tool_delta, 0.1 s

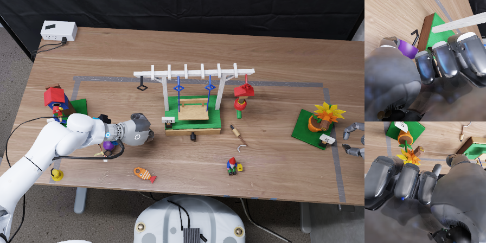R 468 854 347, -50 85 15, -35 -4 -93, 17, tips -44 -153 232, -40 -174 232, -20 -146 137, 1 -146 132, 19 -154 122. L -151 1041 474, -4 72 69, 100 8 -3, 36, tips -36 148 233, -36 196 235, -8 146 136, 12 148 130, 31 153 121. Camera 1133, 0 90 43, 100 0 0

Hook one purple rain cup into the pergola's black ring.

R500500500500500500502t500500500i500500500 L504502488507517498464t500500500i500500500m500500500r500500500
